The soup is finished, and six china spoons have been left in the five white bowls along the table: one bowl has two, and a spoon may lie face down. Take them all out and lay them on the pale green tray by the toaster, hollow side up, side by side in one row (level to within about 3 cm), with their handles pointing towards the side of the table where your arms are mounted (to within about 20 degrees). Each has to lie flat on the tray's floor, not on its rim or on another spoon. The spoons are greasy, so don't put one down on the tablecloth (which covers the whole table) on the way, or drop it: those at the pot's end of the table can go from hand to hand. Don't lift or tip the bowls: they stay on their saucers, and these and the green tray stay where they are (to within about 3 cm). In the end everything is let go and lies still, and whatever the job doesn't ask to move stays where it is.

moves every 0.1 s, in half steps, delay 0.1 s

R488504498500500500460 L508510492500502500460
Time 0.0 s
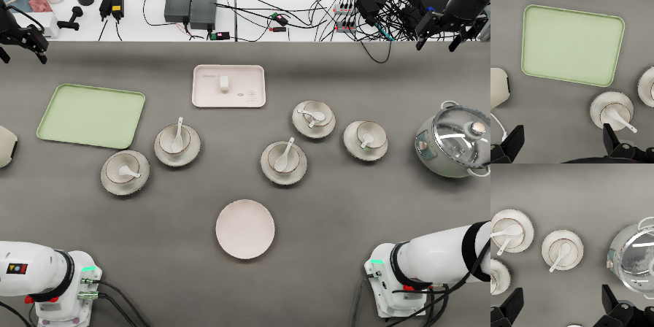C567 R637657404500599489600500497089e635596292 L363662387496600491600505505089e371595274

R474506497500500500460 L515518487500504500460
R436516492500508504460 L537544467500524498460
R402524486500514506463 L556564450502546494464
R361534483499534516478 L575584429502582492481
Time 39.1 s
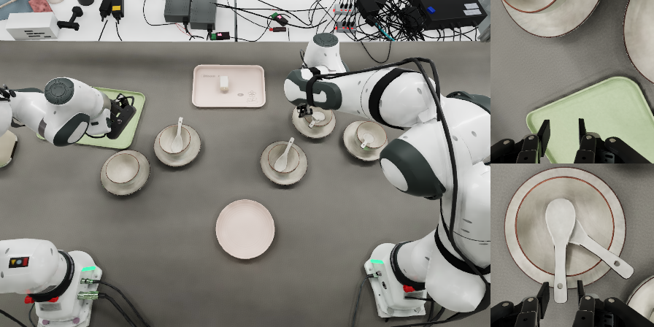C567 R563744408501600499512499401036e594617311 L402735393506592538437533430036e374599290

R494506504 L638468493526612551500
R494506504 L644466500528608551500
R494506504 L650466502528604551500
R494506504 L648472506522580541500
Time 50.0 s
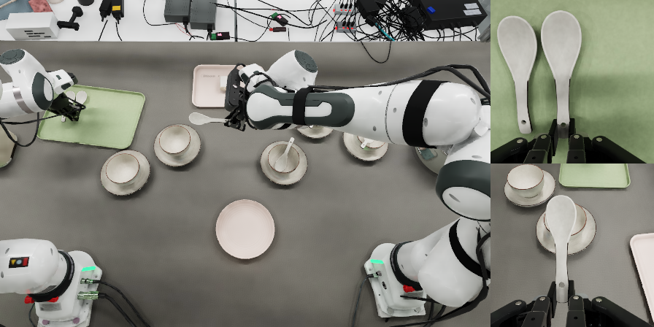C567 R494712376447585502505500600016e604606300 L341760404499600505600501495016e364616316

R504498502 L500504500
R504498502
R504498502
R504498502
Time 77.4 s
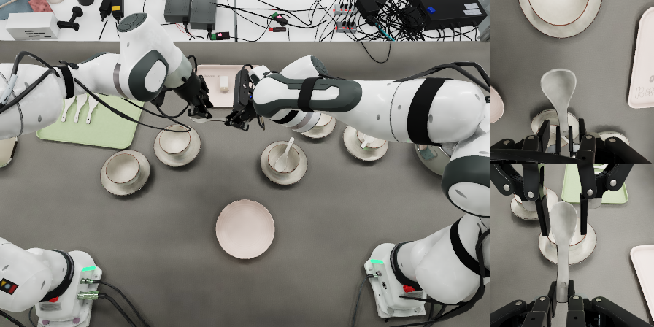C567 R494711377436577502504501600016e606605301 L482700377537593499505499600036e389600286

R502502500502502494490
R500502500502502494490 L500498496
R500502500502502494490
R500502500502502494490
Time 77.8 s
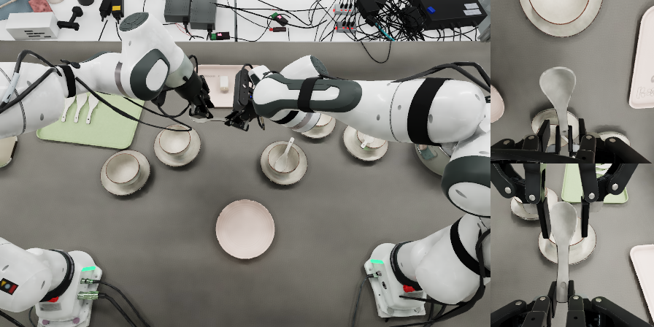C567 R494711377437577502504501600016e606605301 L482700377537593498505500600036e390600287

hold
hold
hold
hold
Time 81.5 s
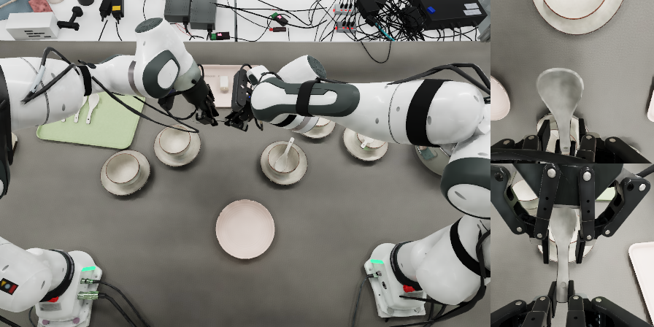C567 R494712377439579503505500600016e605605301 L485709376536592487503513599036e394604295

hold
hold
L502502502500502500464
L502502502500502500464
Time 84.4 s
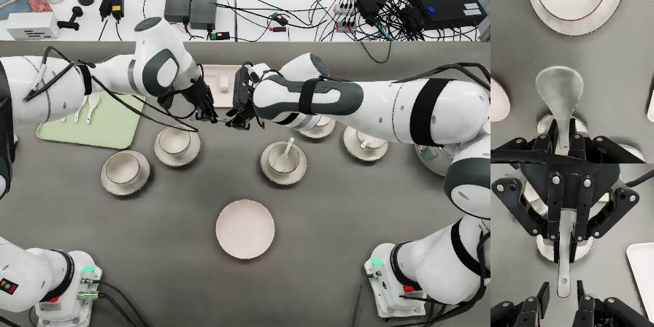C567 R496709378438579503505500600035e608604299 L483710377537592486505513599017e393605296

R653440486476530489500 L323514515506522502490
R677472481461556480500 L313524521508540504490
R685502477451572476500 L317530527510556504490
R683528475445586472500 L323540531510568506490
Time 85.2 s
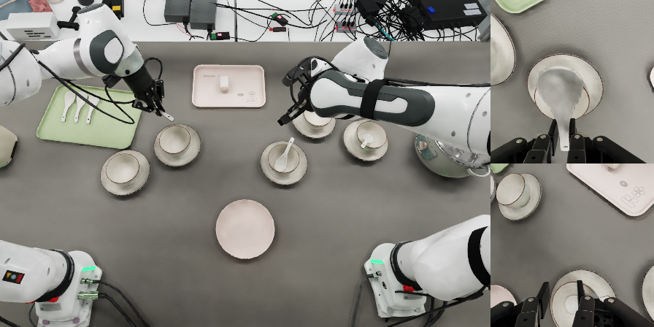C567 R542707376459591502567529568035e625595284 L435719388527593476553507585017e383605300

R669536485463604473500 L335558566502578502490
R667532484467604473500 L335558566500578500490
R667532484471606473500 L335556566498578500490
R667532486477608473500 L335554566496578498490
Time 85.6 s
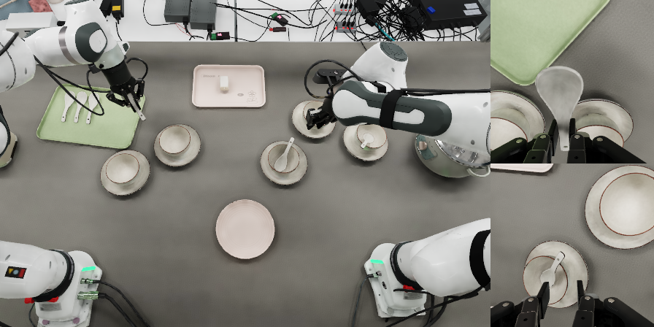C567 R568715375475597501596524516035e629594280 L411727396517593469582504557017e379611311

R665532486481608471500 L335554568494578498490
R663532486487604473500 L335554568492576496490
R661532486491602474500 L335556570490574496490
R649532488497578480500 L351576564492560496490
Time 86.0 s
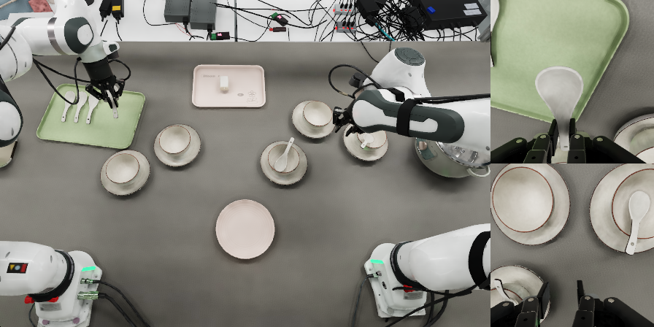C567 R595721374492600500591507460035e632594277 L387734404507592461598501521017e374621322

R637534489499556486500 L370594559492546498490
R604538492502530494500 L408604544496528500490
R580542497504514498500 L439606530496516504490
R544538502506506500500 L463586521500510504490
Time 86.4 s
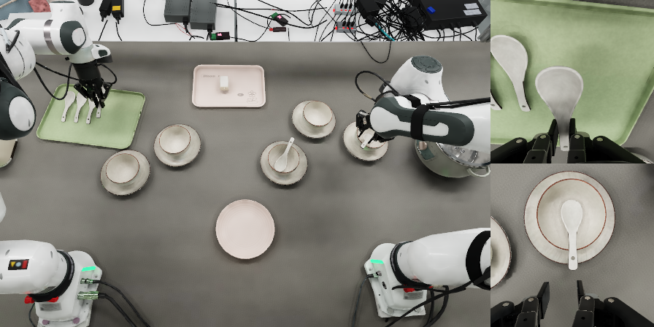C567 R615727372500600498576499435035e633594277 L370747410502590457600498499017e369634331

R518534505 L477566519502506506490
R502524510 L481542517504506506490
R496518512 L479528515504504506490
R495512516 L479514513504504506490
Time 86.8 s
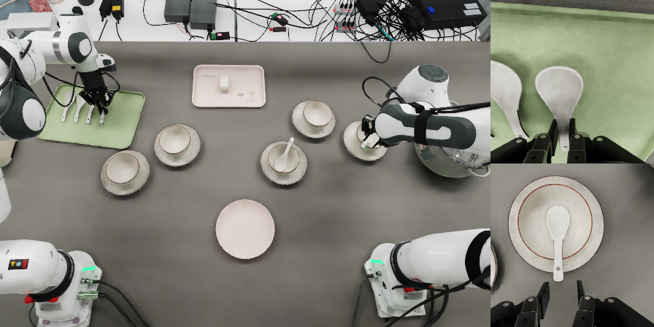C567 R620731370500600499574499433035e634594277 L369758411502590456600497498017e369642335

R495512516 L480506511504504506490
R495510516 L480504511504504506490
R495510516 L480502511504504506490
R495510516 L480502511504504508490
R495510516 L480502509504504508490
R495510516 L482504509504504506490
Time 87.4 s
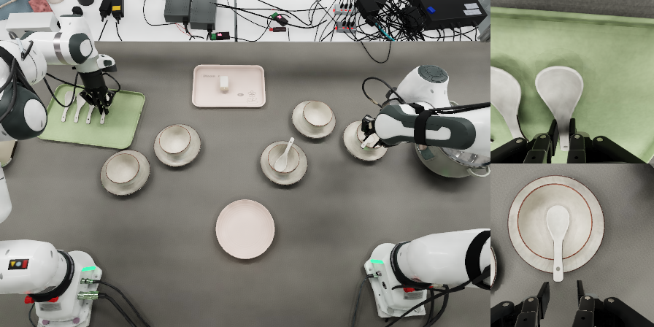C567 R620731370500600499574500433035e634594277 L369759411502590456600497498017e369643335

R495510514 L482504509504504506490
R496508510 L482504509504504506490
R496504508 L482504509504504506490
R498500506 L482504509504504506490
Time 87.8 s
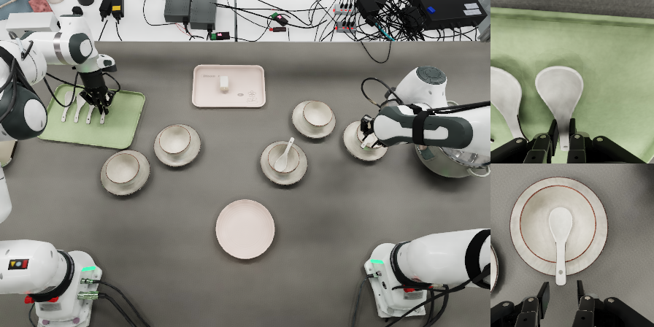C567 R619732372500600500574500433035e634594279 L368759412501590456600497497017e369643335

R498496506 L486504505502504506490
R500496504 L490502504
R502496502 L494502502
hold
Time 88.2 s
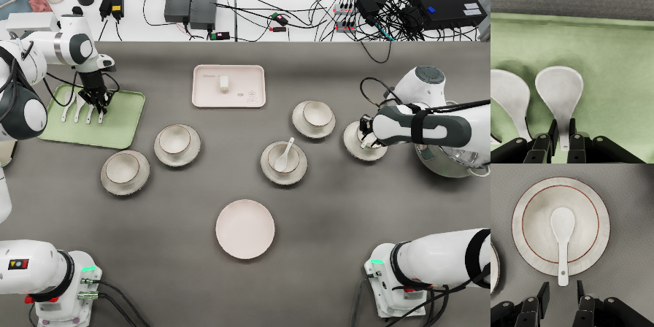C567 R619733372500600500574500433035e634594280 L366760412499590457600499496017e369643335

hold
hold
hold
hold
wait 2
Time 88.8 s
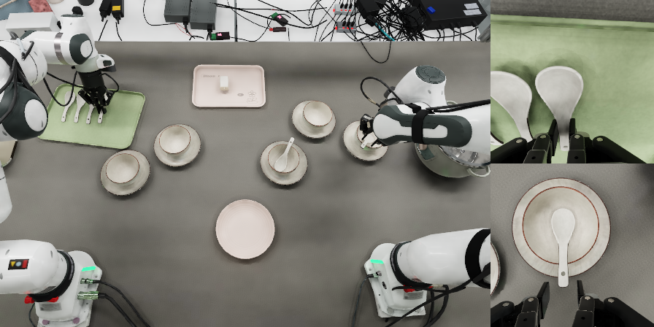C567 R619732372500600501575501434035e634594280 L366760413498590457600500495017e369644335

hold
hold
R498510496 L502500498500498500520
R496520496 L502502498500498500520
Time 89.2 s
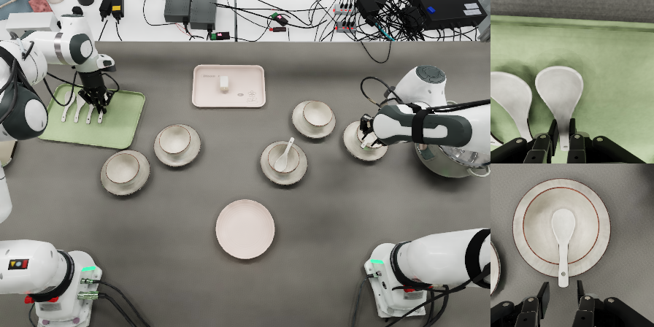C567 R619732373500600501575501434035e634594280 L366760413498590457600500495017e369644336

R494540498 L502502498500498500520
R492556498 L502502498500498500511
R494562500 L502490498
R494562498 L502476498
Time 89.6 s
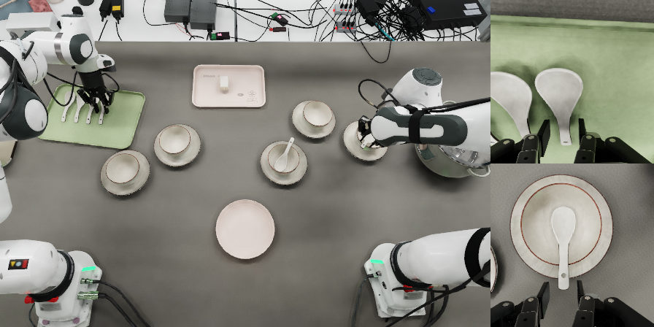C567 R619736373500600500575500434035e633594283 L366760413498590457600500495036e369644335

R496548496 L502442498
R498534496 L502410496
R498518498 L502390492
R498506498 L502386490
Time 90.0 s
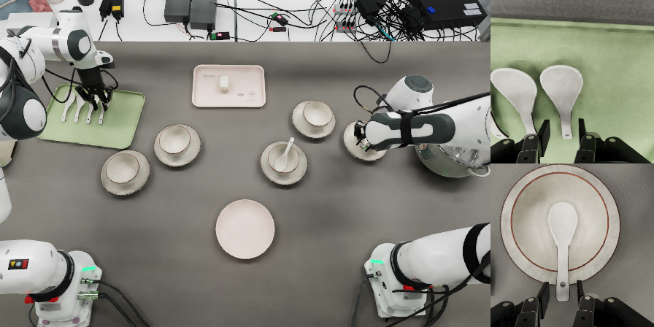C567 R618743372500600499575500434035e632596289 L366755414498590457600500495036e369642335

L504408488
L507434486
L507464484
L507482484
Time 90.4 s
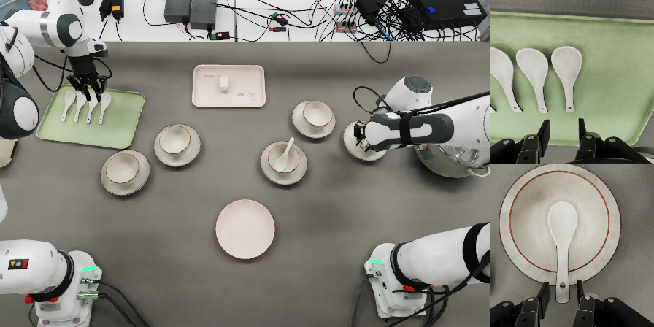C567 R618744372500600499575500434035e632596290 L365742415497591458600501495036e369637332

L507492484
R500500496 L507492484
R500500494 L507492484
R500500494 L507492484
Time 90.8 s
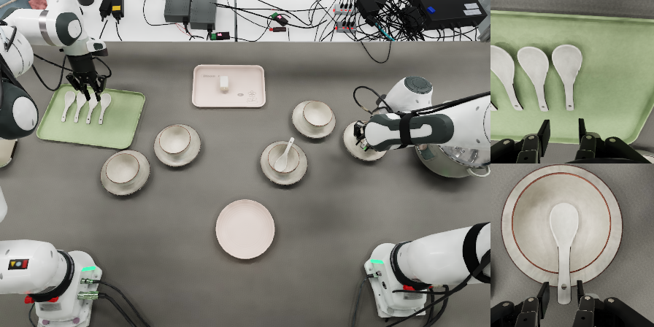C567 R618744373500600500576500434035e632596290 L365741414497591458600501495036e369636332

R500500496 L507492484
R500498496 L507492484
R500498496 L507492484
R500498496 L507492486
R500498496 L506494488
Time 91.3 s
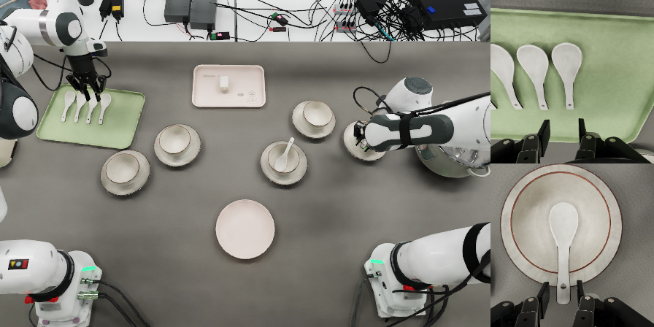C567 R618744373500600500576500435035e632596290 L365741414497590457600501495036e369636332

R500498496 L506494490
R500498496 L506494492
L506494492
L506494492
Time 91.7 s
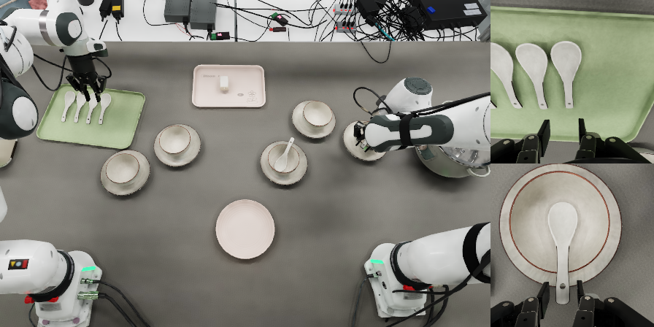C567 R618744372500600500575500434035e632596290 L366741413497590457600501495036e369636332

R498496498 L506494492
R498496500 L504494492
R500496500 L504494492
R500496500 L504496494
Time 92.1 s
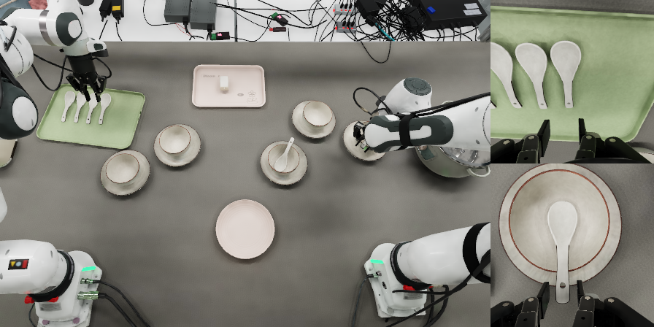C567 R618744372500600500575500434035e632596290 L366741413497590457600501495036e369636332

R502496500 L504496496
R502496500 L504498498
R502496500 L504500500
R502496500 L504502500
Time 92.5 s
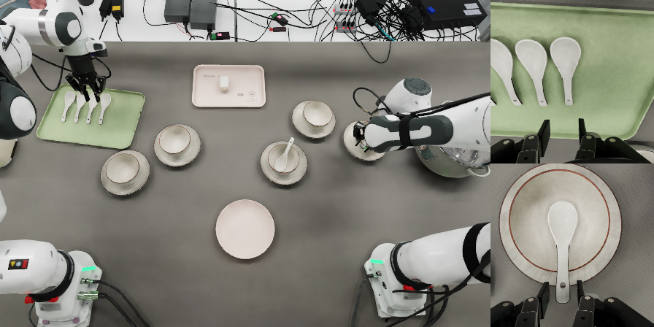C567 R618744372500600500575500434035e632596290 L366740413497590457600501495036e369635331

R502496500 L504502500
R502496500 L504502500
R502496500500500500464 L504502502
R502496500500500500464 L504502502
R502496500500500500465 L504502502
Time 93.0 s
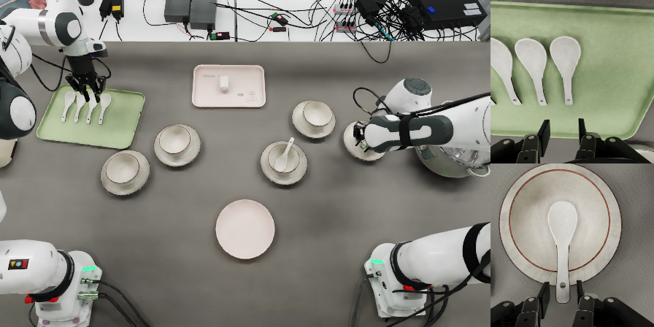C567 R618744372500600500575500434027e632596290 L366740412497590457600501495036e369635331

R502496500500500500480 L504502502
R502496500500500500484 L504502502
R502496500500500500484 L504502502
R502496500500500500484 L504502502
L502502502
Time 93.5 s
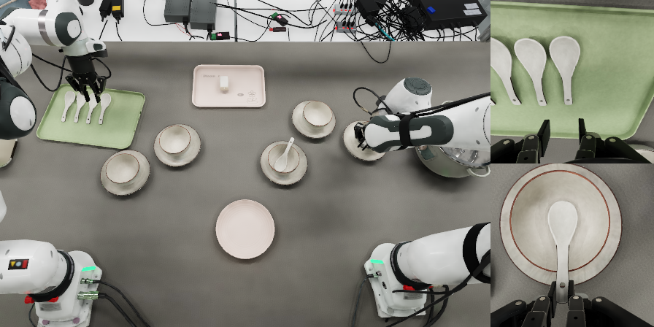C567 R618744372500600500575500434016e632596290 L366740412498590457600500495036e369635331

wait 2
R500502496
R500502496
R500502496
R500488498
R500476498
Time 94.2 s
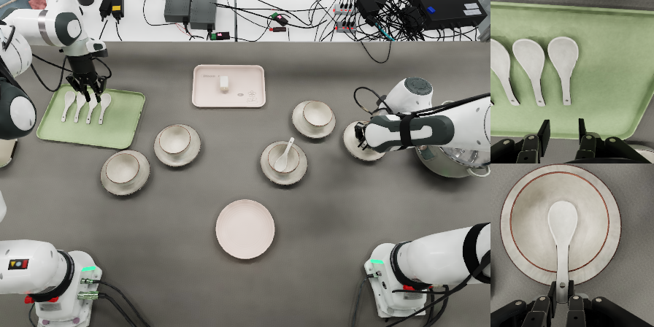C567 R618744372500600500575501433016e632596289 L366740412498590457600500496036e369635331

R500438498 L510496496
R498404500 L520490493
R482368503500486504490 L551474482502492502500
R464344507502474508490 L579460471504488502500
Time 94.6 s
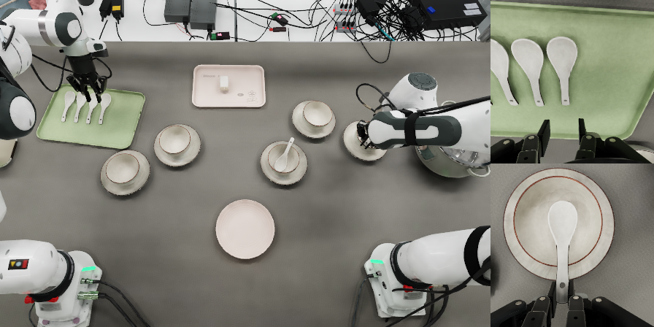C567 R619737372500600499575499434016e633595283 L367740412499590457600500497036e369633330

R418360507505444518490 L614444458510470506500
R372388507507422526490 L632430447512456508500
R332434505509402534490 L641424437514442511500
R314472507509394536490 L641420429514436511500
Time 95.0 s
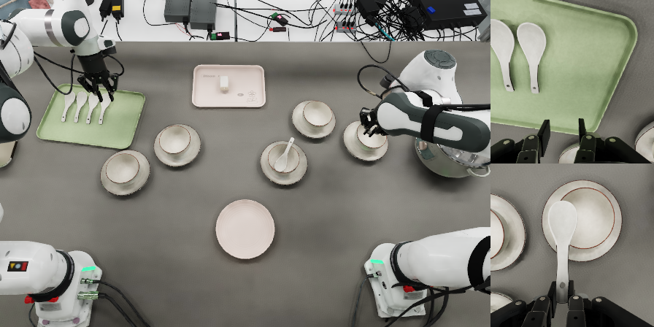C567 R610716372495600502590505456016e635593269 L384733409505592461599501514036e373625325

R309494511513390537490 L637422429512432508500
R311502521519392537490 L635426429512430506500
R311508531525392537490 L635428431510430504500
R311512535529394535490 L635430433508430502500
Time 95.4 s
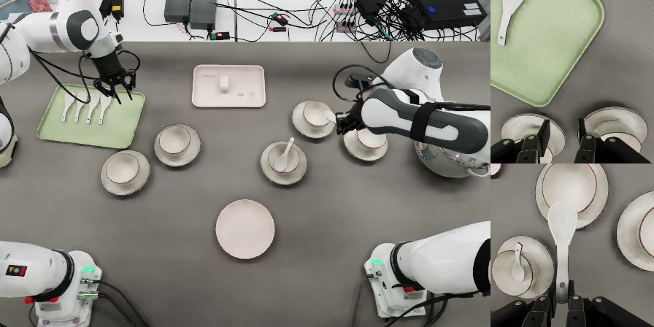C567 R584712370478597503597522511016e635593268 L406721401514595471587503549036e378612311

R310516537533396533490 L637430435506430500500
R310516539537398531490 L637430437504428500500
R308516539543400532490 L636430439504428498500
R308516541547402532490 L638428439502430496500
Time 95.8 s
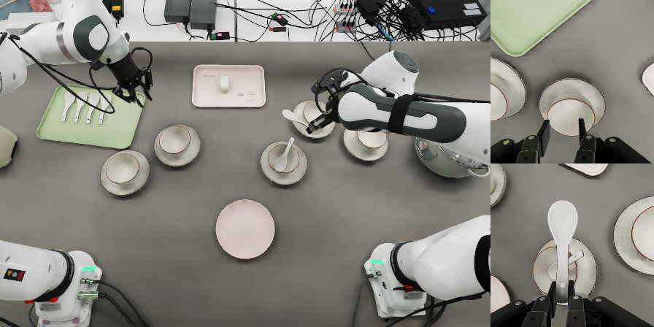C567 R558711370461592503572528563016e632594275 L428711392523595480562501578036e381603298

R306518539553404532490 L638428441500430494500
R304518538557406530490 L638428441498430492500
R304520538551422526490 L642436445498436490500
R304522538543438522490 L644442450498442490500
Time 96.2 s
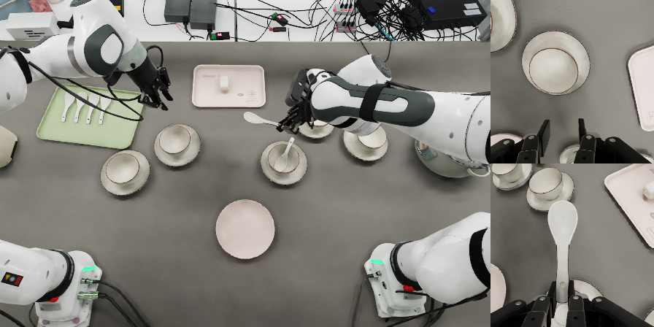C567 R533709372446584502527514595016e624595284 L450701384532594491528500596036e383598286

R314522537527464515490 L642466459498460492500
R323524535516482511490 L635488469498474494500
R347526534508494506490 L617510485498488496500
R369528533504498504490 L598526498
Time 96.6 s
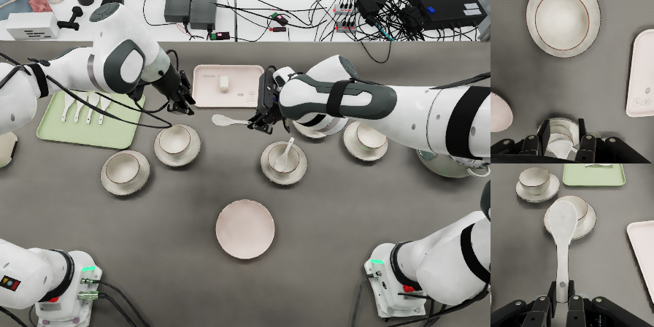C567 R510708373440580502505501600016e614599292 L470695377537593498506500600036e385597281

R403530532 L574530509
R429532529 L559526518
R453532528 L543514522
R467530523 L535504521
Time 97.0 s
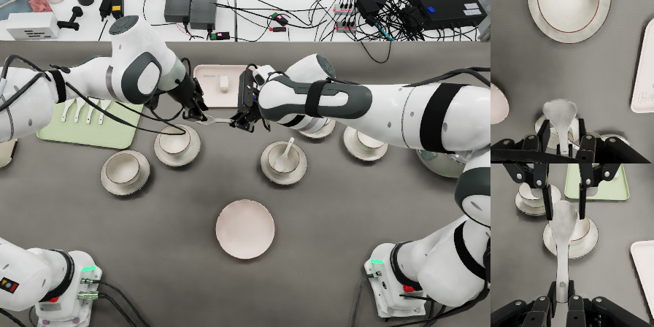C567 R498708374439579502503500600016e608602296 L478700375538593498503501600036e388598283

R475530521 L527498519
R477530519 L525494517
R479530517 L523494515
R479530517 L523496515
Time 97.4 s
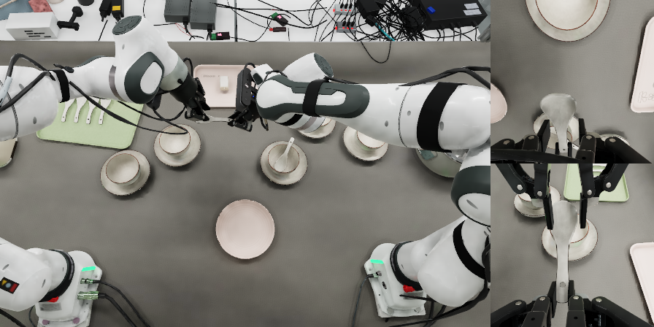C567 R497708375439579502503500600016e607603297 L479700375538593498503501600036e388599285

R479532517 L524496513
R479532517 L524496513
R479532517 L524496513
R479532517 L524496513
R479532517 L524498513
R479530515 L522498513
R486528511 L514502511
R492520508 L508504508
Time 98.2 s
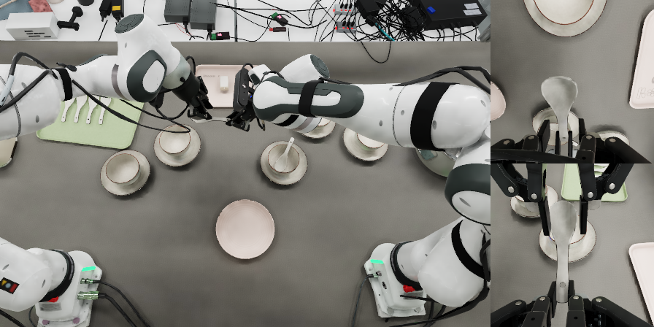C567 R495710376439579503504500600016e606604298 L481699376539592498504500600036e389599286

R498510506 L504502506
R502502504 L502500504
R504500502 L502500504
R504502502
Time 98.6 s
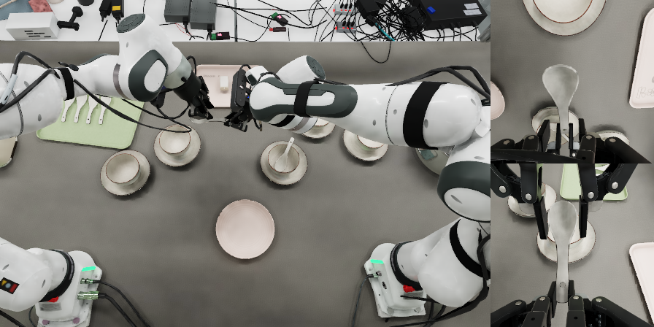C567 R493712377439579503505500600016e604605300 L482700377539592498504501600036e389600286

R506504500
R506504500
R506504500
R506504500
R506504500
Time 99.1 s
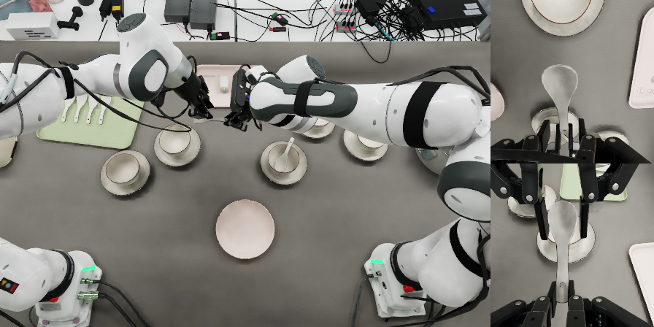C567 R493712377439579503505500600016e604605300 L482700377538592498504500600036e389600287

R506504500
R504504498
R502504496
R502502496
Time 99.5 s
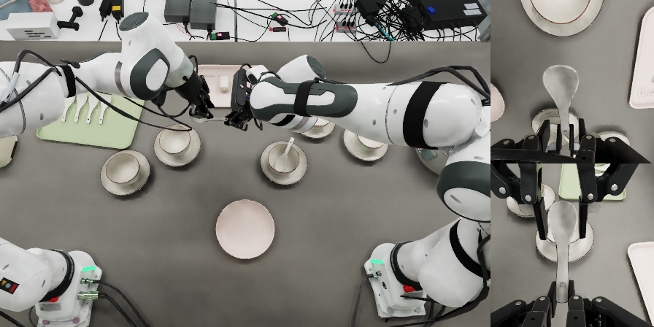C567 R494712377439579503505500600016e604605300 L482700377537593498505500600036e390600287

R502502496
R502500498
R504500498
hold
L502508496
L504516494
L510532492496500500500
L516546491492500500500
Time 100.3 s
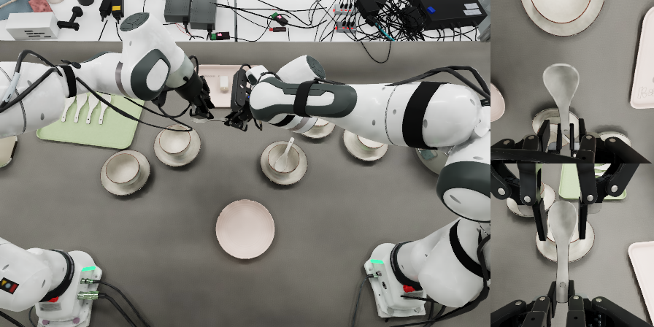C567 R494712377439579503505500600016e604605300 L483700377537593497505501600036e390600288

L518550495492498498500
L520548499494498498500
L520534503
L518520505
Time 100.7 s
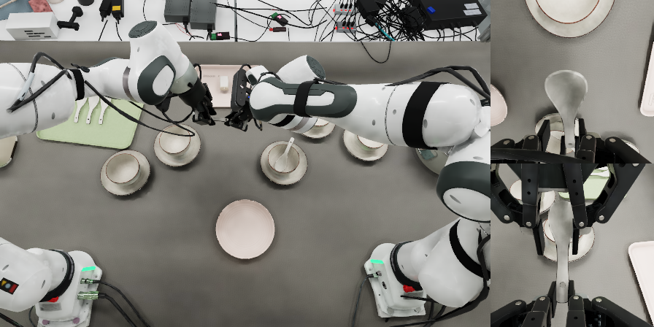C567 R494712377439579503505500600016e604605300 L484707375536593493505505600036e392602291

L514508505
L512500506
L510498506
L508498504
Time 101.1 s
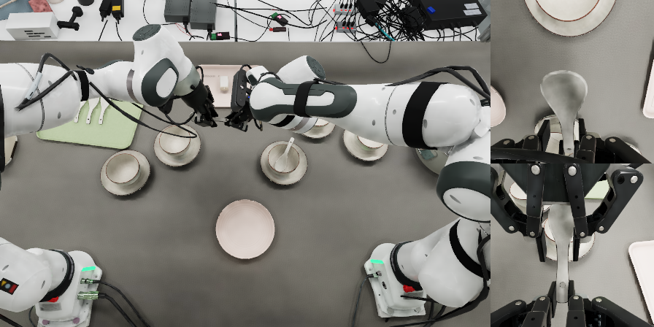C567 R494712377439579503505500600016e604605300 L485709375536593493505505600036e392603292

L508500504
L508500504
L508500504
L508500504
L508500504
L508500504
L508502502
L506502500
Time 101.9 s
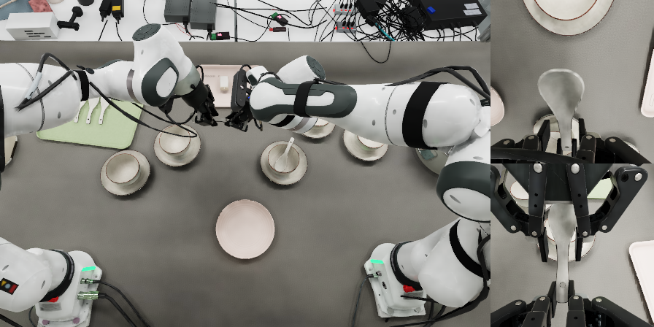C567 R494712377439579503505500600016e604605300 L485709376536593494505505600036e393603292

L504502498
hold
hold
hold
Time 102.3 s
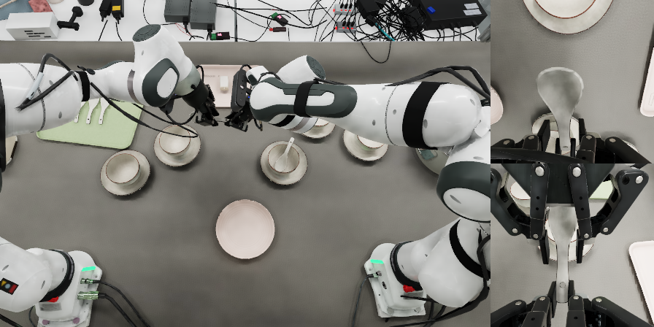C567 R494712377439579503505500600016e604605300 L486709376537593494504505600036e393603292

hold
hold
hold
hold
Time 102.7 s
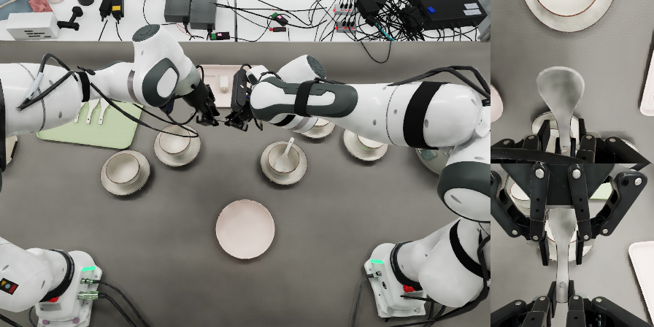C567 R494712377439579503505500600016e604605300 L486709376538592494504505600036e393603292

L498502498502502500464
L498502498502502500464
L498502498502502500465
L498500498500502500481
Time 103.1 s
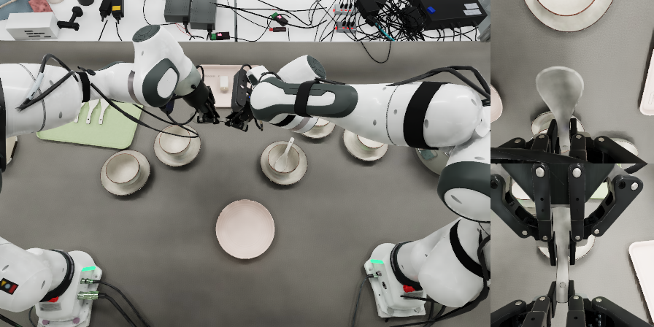C567 R494712377439579503505500600016e604605299 L486709376538592494504505600018e393603292

L496500498500502500484
L496500498500502500484
L496500498500502500484
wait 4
R498500500500500502520
R498500500500500502520 L496500498
